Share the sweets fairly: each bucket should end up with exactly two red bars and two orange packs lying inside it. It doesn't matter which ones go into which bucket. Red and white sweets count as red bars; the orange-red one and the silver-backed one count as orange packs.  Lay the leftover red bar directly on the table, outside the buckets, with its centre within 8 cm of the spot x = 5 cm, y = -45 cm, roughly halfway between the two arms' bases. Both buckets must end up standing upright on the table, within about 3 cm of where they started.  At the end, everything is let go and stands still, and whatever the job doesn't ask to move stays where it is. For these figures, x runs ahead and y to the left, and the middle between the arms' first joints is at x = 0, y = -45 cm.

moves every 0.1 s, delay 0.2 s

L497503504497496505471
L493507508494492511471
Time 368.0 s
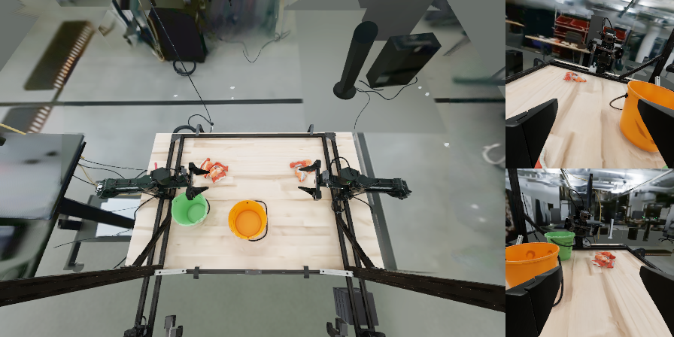C567 R548712330400500508508497600080 L447715329599506511512478403080

L488511514490487518482
L484514518488484523500
L480516521487481525500
L478517521487479525500
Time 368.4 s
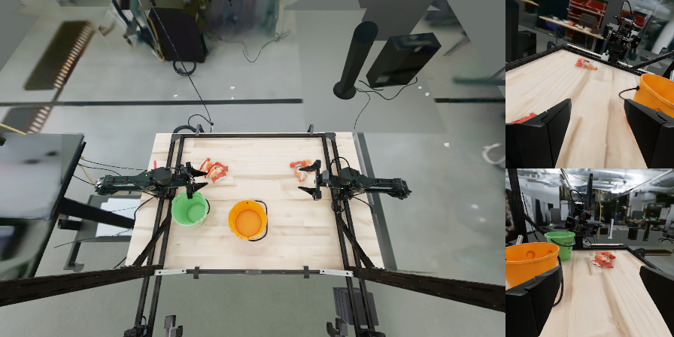C567 R548712330400500508508497600080 L444718332594525521528472408052

L477519521488477525500
L477519521489476525500
L478518518491478521500
L480516515494480517500
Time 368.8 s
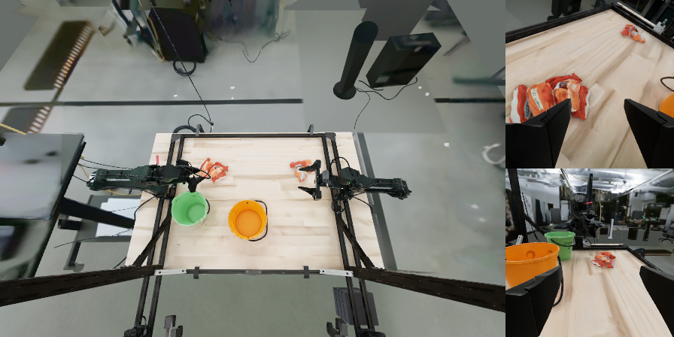C567 R548712330400500508508497600080 L435726340570560538563474427052

L485516512497484512500
L489516511498487509500
L494516508499493505500
L497515505500497503500
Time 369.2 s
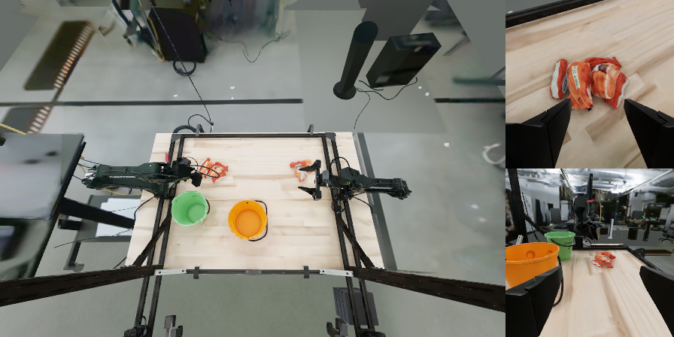C567 R548712330400500508508497600080 L428732346544576547584484448052

L499509503
L500503501
hold
hold
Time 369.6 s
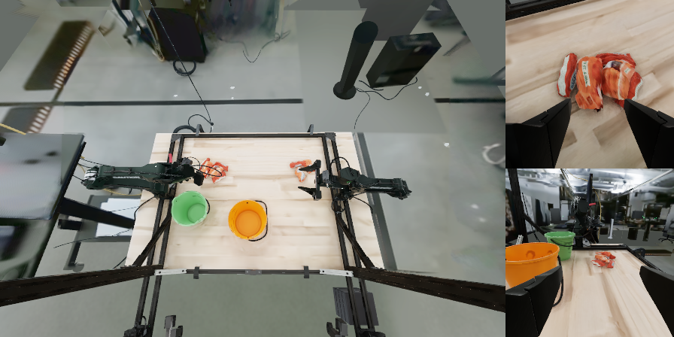C567 R548712330400500508508497600080 L427737348539578549587487452052

hold
hold
L500514503501499501500
L500527506501499502500
L502531509
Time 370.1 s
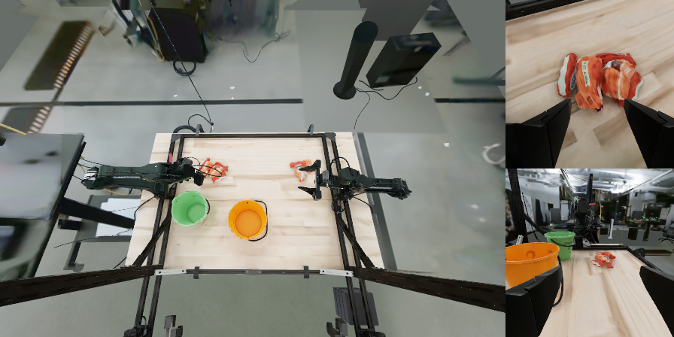C567 R548712330400500508508497600080 L427737348538578549587488452052

L505528510
L506520508
L505514507
L504509505
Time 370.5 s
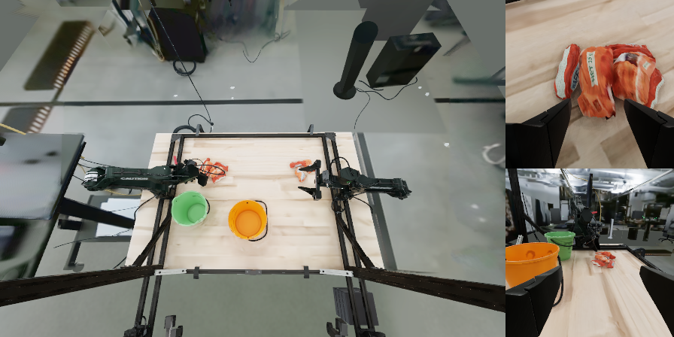C567 R548712330400500508508497600080 L428749351536579550588490453052

L502508505
L502506503
L501506503
L501503501500500501460
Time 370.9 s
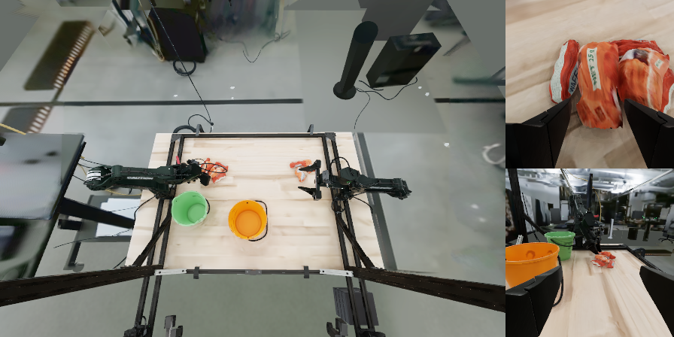C567 R548712330400500508508497600080 L429753354536579550588490453052

L500502500500500501460
L500500500500500500460
L499500500500500500460
L499500500500500500460
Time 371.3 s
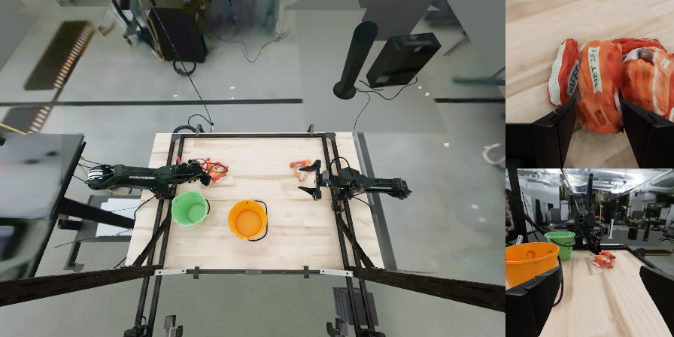C567 R548712330400500508508497600080 L430754354535579550587491452041

hold
hold
L501491498
L501481497499501501490
L501469490496502502490
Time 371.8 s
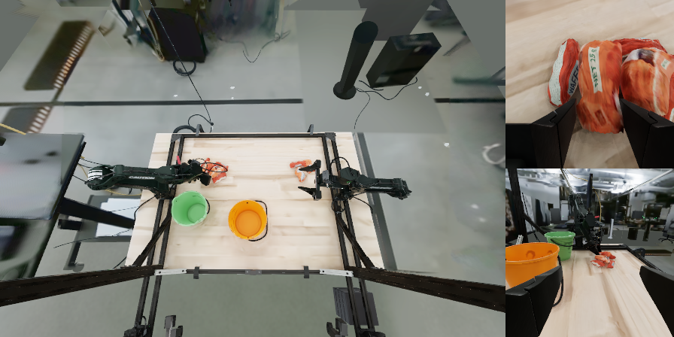C567 R548712330400500508508497600080 L430753354535579550587491452041

L499464483494502503490
L497458470492504505490
L495454462490506506490
L493455456489507507490
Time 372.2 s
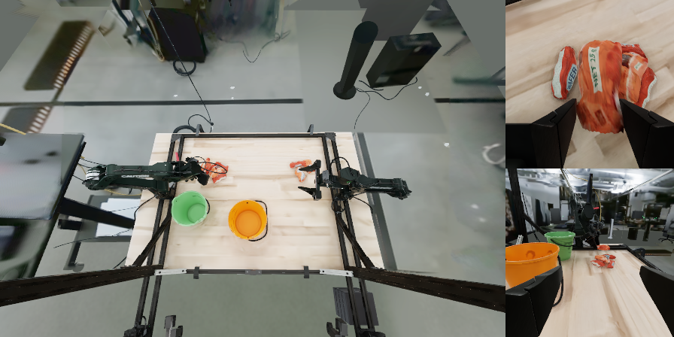C567 R548712330400500508508497600080 L430741349533584544586492450041

L492458453488507508490
L491462448489507508490
L491465445491507507490
L491472441492506507490
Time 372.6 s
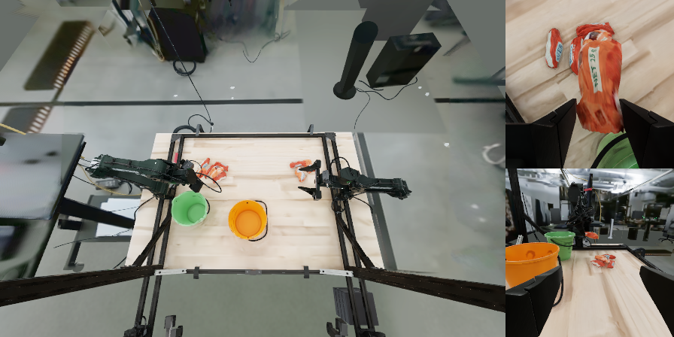C567 R548712330400500508508497600080 L427724331528592528582492443041

L491477439492505507490
L491497440490501509490
L490515443489499512490
L495536464490495513490
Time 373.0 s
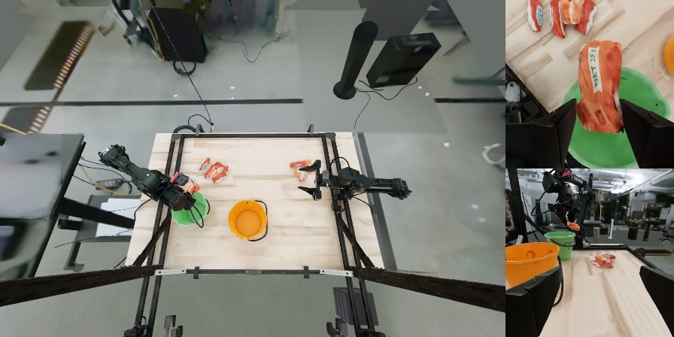C567 R548712330400500508508497600080 L424714307520597516579494439041

L500547482491493513490
L503544497494493509490
L502535501496495506490
L502525503498498503490
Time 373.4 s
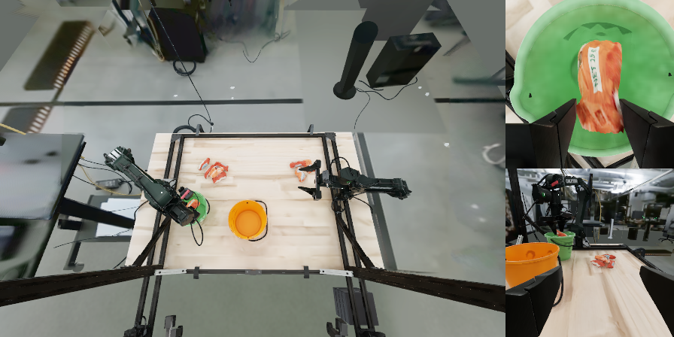C567 R548712330400500508508497600080 L423726295504600505583499445041

L501519502498499502490
L501513501
L500511500
L500506500
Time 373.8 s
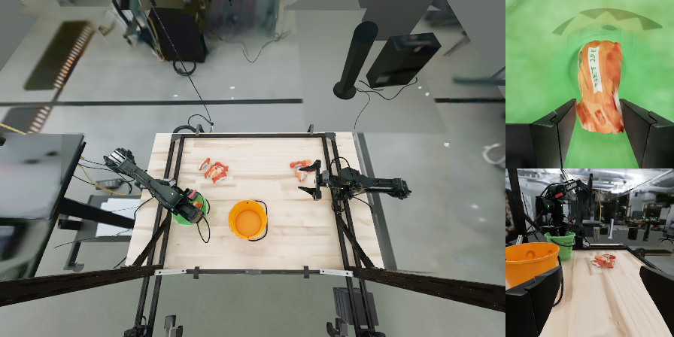C567 R548712330400500508508497600080 L423737296498600501586502448041

L500502500
hold
hold
L501500500500499500514
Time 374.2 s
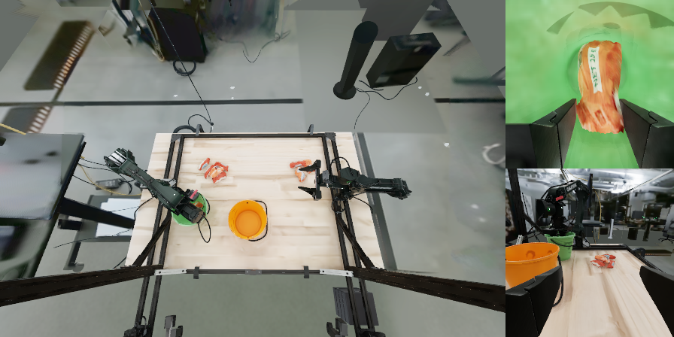C567 R548712330400500508508497600080 L423740296498600500586502448041

L501499500500500500511
L500499501500500500510
L500498500
L501485502501500499500
L504471505502499499500
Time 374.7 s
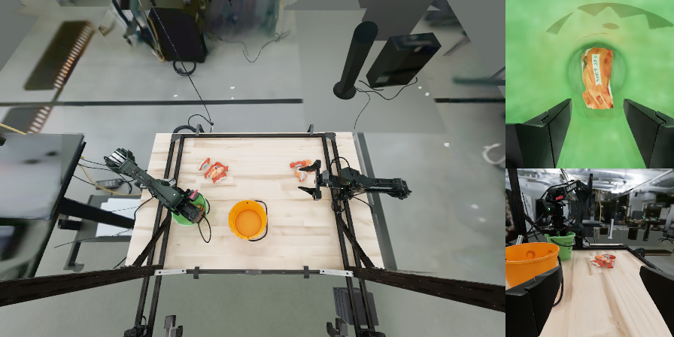C567 R548712330400500508508497600080 L423739296498600501586502448050

L509458519506500497500
L514452530510500495500
L517461547514501490512
L518473558515502487512
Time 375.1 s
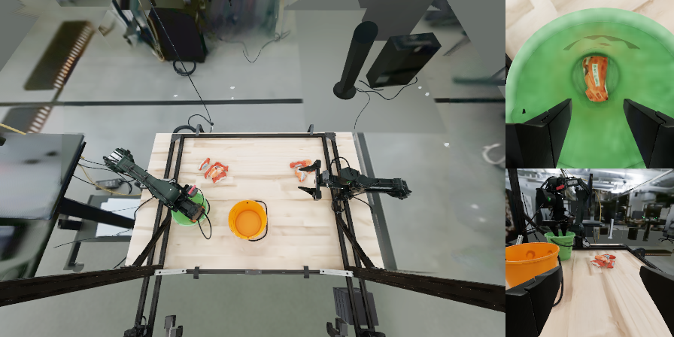C567 R548712330400500508508497600080 L426727300501600506586502449050

L518497563517504485508
L516514564518505485500
L515528561520506486500
L514532558521505487500
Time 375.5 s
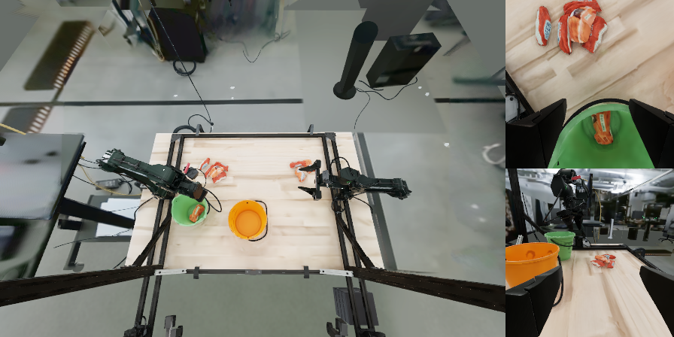C567 R548712330400500508508497600080 L433720323519595526584499445062

L511533549522505489500
L510531544521504491500
L506522529517509490500
L501514518514513489500
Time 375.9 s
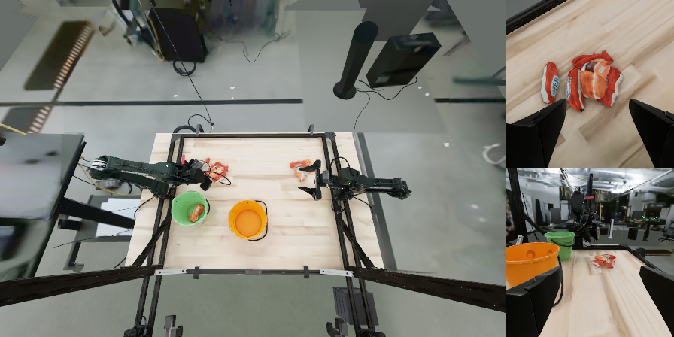C567 R548712330400500508508497600080 L438733344537579549579502438062

L500508505509514490500
L501504499506513491500
L503504498503509494500
L503507500502505496500
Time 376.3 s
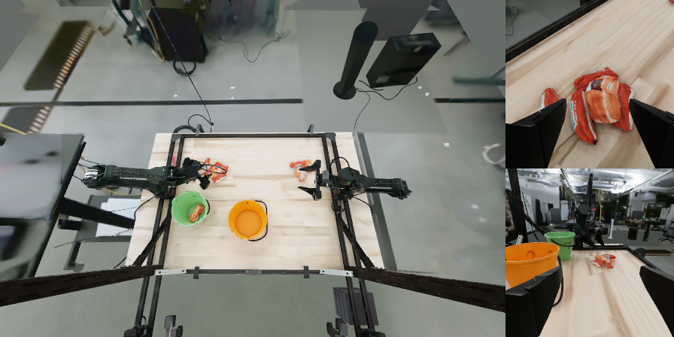C567 R548712330400500508508497600080 L438739350556564553567502426062

L502504500
hold
hold
hold
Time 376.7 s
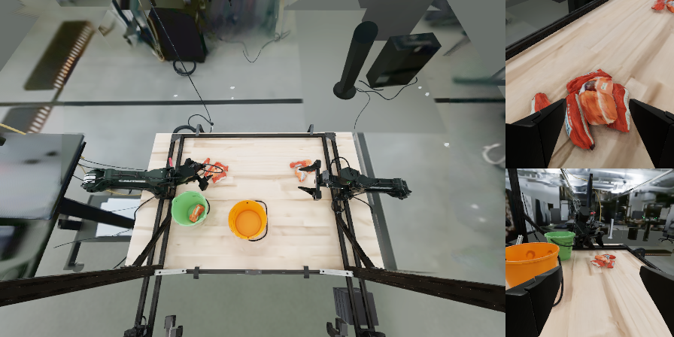C567 R548712330400500508508497600080 L439740350562560550562500422062

hold
L503505502499500499500
L505512504498500498500
L507517505497501496500
L508521505496501496500
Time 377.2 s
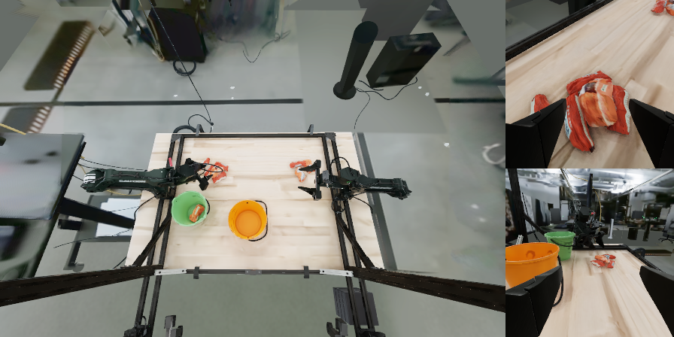C567 R548712330400500508508497600080 L440741351564559550563498422062

L509518505497501497500
L509514506
L508511506
L507508505
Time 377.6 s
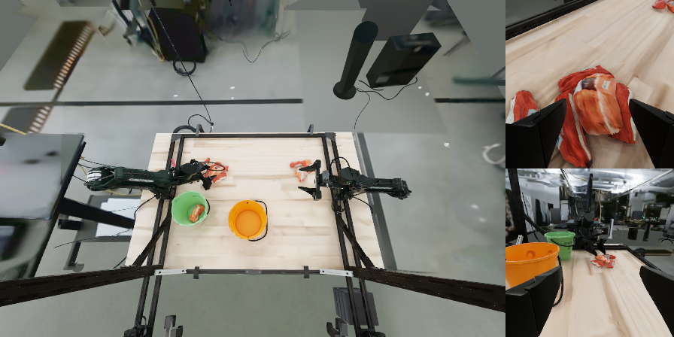C567 R548712330400500508508497600080 L443749353566559546562493422062

L506507504
L505505504
L504504503
L504503502
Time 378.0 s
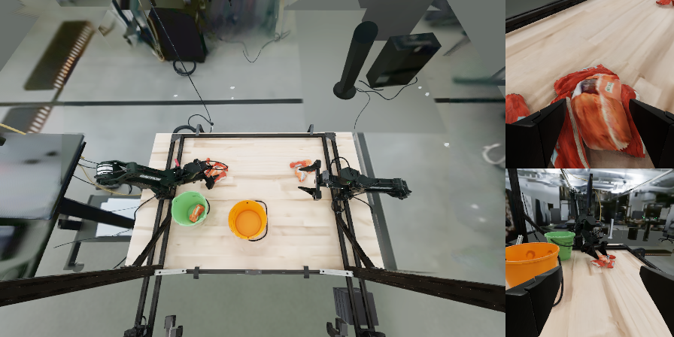C567 R548712330400500508508497600080 L446752355566559546562492422062

L503503502
L503502501
L501501501500500500460
L500501500500500500460
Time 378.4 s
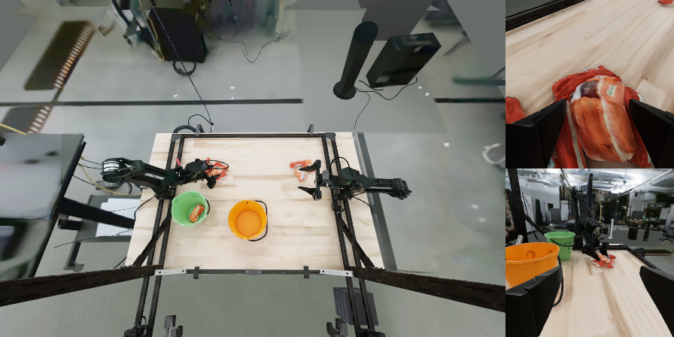C567 R548712330400500508508497600080 L447753356566559546562493422062

L500501499500500500460
L500500500500500500460
L500500500500500500460
L500500500500500500460
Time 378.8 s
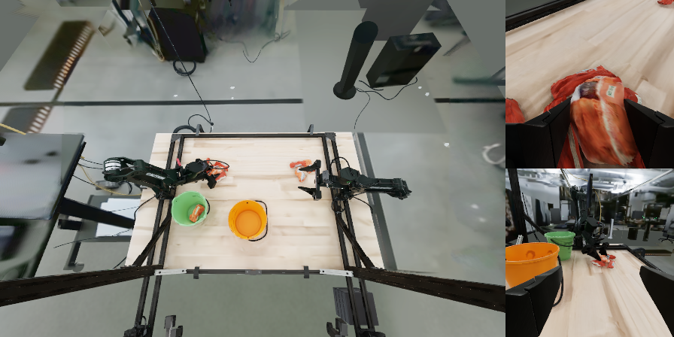C567 R548712330400500508508497600080 L447754356566559546562492422049

hold
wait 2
L501494500
L502488500
L502481498498501502490
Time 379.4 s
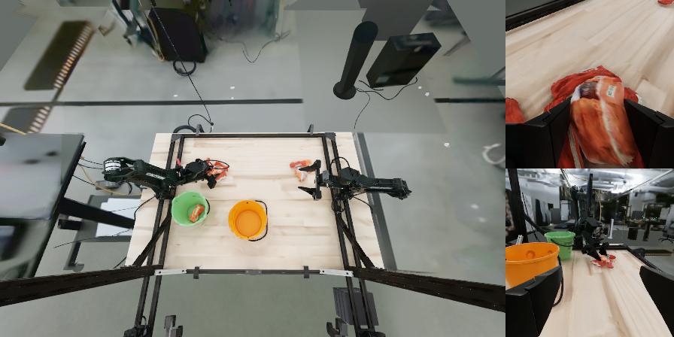C567 R548712330400500508508497600080 L447753356566559546562493422049

L502477494495501503490
L499474489492501505490
L498471485491502506490
L494469479491504508490
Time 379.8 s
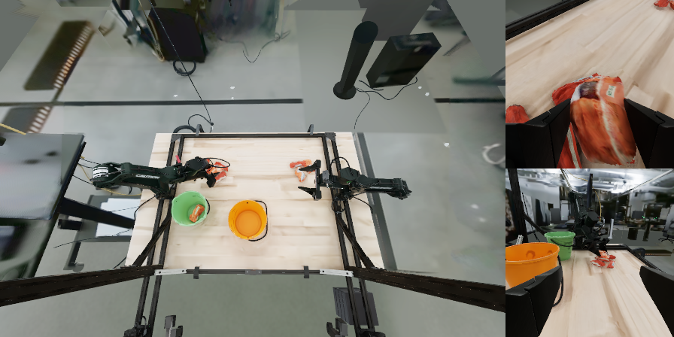C567 R548712330400500508508497600080 L448746354564563543561491421049

L491468474490505510490
L486466466490508513490
L483464459490510514490
L479463452491512515490
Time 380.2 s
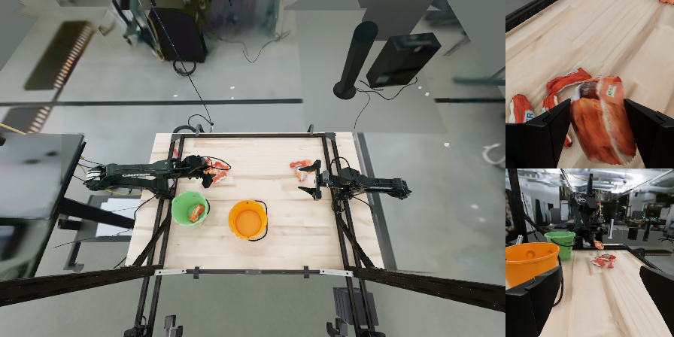C567 R548712330400500508508497600080 L445733345557576530558488419049

L476464448492513516490
L474468445493515516490
L473472444494516516490
L472490442496515519490
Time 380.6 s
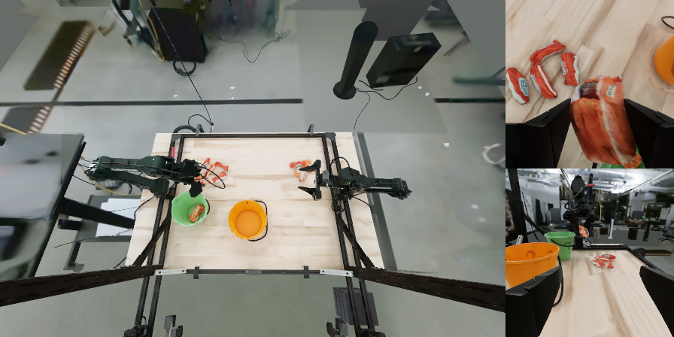C567 R548712330400500508508497600080 L437719326543589512546490412049

L472506443497515522490
L480531457498511522490
L488547471499507520490
L495548485500504514490
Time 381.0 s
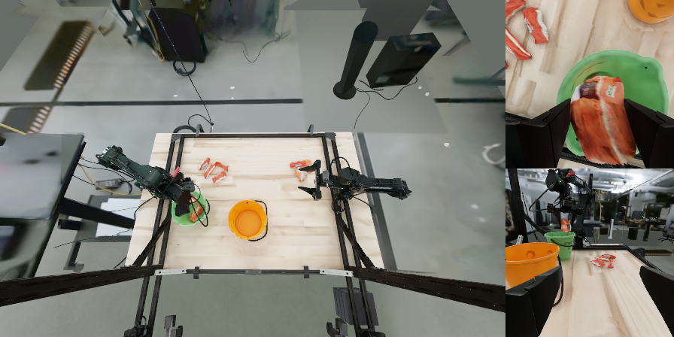C567 R548712330400500508508497600080 L426717304519598501529495405049

L498539492500503509490
L500528497500501505490
L499522498500501503490
L499515499
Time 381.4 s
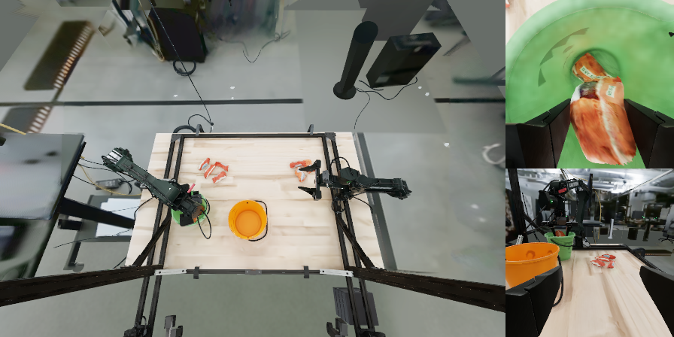C567 R548712330400500508508497600080 L424734298501600500525500403049

L500512500
L500506500
L500502500
hold
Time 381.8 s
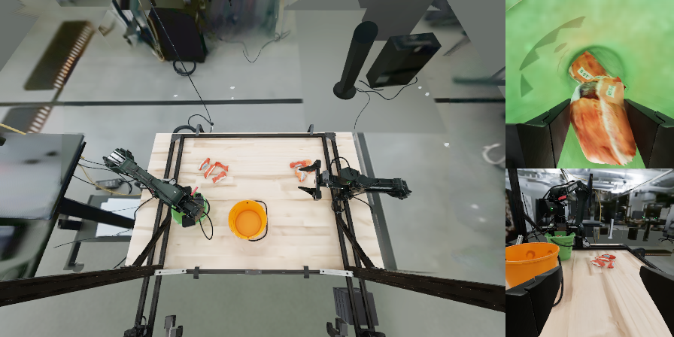C567 R548712330400500508508497600080 L424740297499600500524500403049

hold
L500500499500500501514
L500499499500500501511
L500498500500500500509
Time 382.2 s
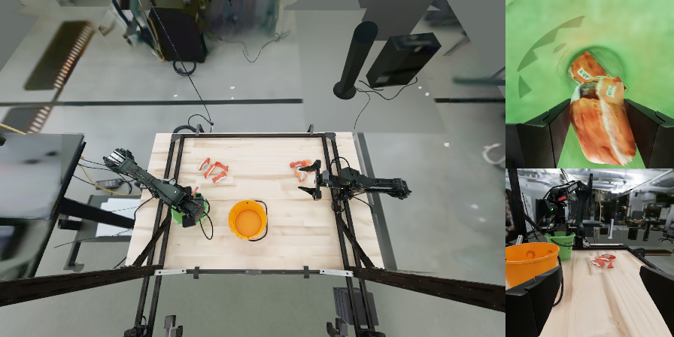C567 R548712330400500508508497600080 L424740297499600500524500403050

hold
L501486500501501500500
L502473501501502500500
L504457509502507498500
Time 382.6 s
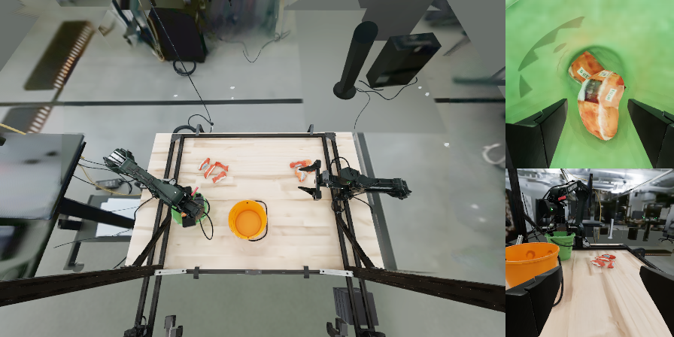C567 R548712330400500508508497600080 L424739297499600500524500403059

L507449516502512497500
L510457527499515495488
L511470535496516494488
L512486538495515493492
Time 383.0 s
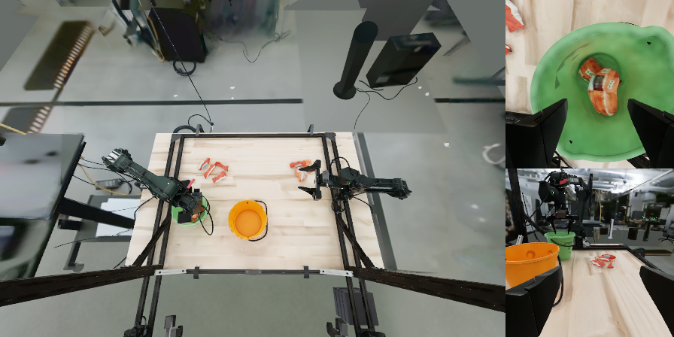C567 R548712330400500508508497600080 L427722302502600501513501401057

L511494537494513494500
L511502538493511493500
L511506538493511492500
L511511541494511490500
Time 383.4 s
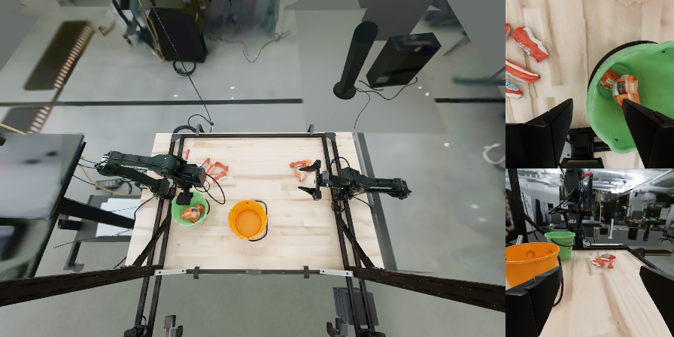C567 R548712330400500508508497600080 L431717317510599491493492401048

L512513543495511489500
L513518548495510488500
L514521551496511486500
L515526554498510483500
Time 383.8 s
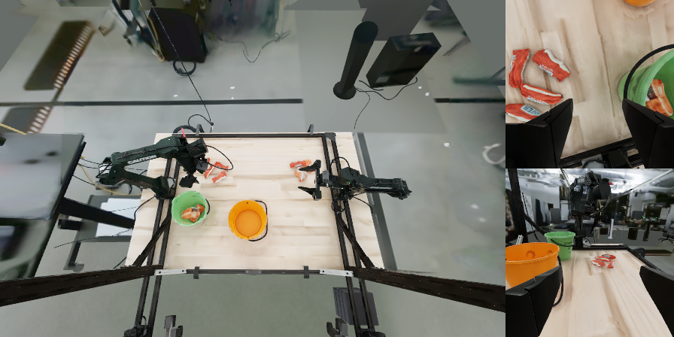C567 R548712330400500508508497600080 L436721334522595479478484404048

L516529554500510481500
L514528548501507482500
L512525541502505483500
L510521529502503487500
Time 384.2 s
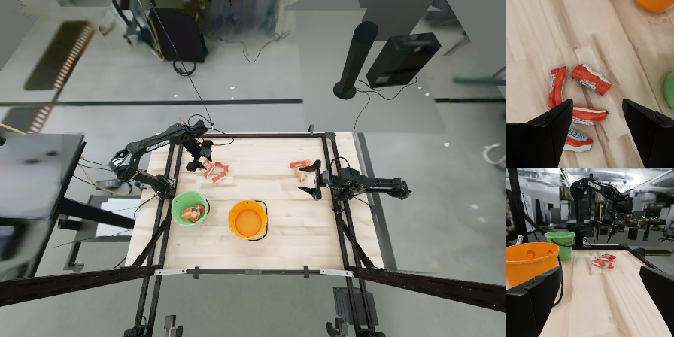C567 R548712330400500508508497600080 L442732355541587472462489408048

L508519521502502491500
L506516511501501495500
L504515506501500497500
L502509502
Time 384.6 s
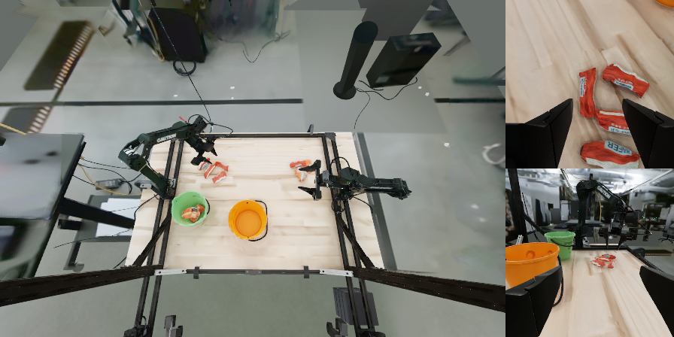C567 R548712330400500508508497600080 L445740366554580472457498410048

L501503500
hold
hold
hold
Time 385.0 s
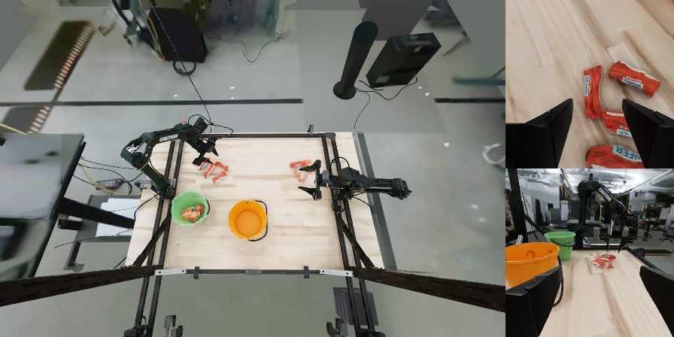C567 R548712330400500508508497600080 L446743366555579473457499410048

hold
L504511499
L508522498
L510527496
L510525496
L509520497
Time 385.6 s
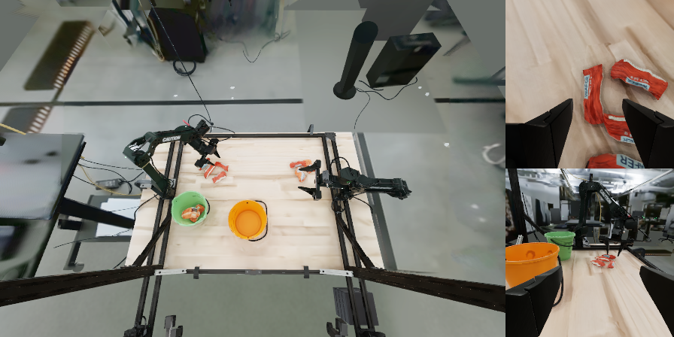C567 R548712330400500508508497600080 L448749366556579473457499410048

L508516497
L507512497
L506510497
L504507497
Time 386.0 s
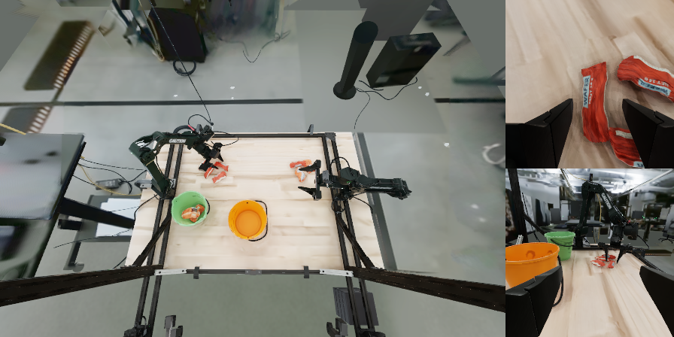C567 R548712330400500508508497600080 L451756364555579473457499410048

L504506498
L502504499500501500460
L500502500500501500460
L500501499500500500465
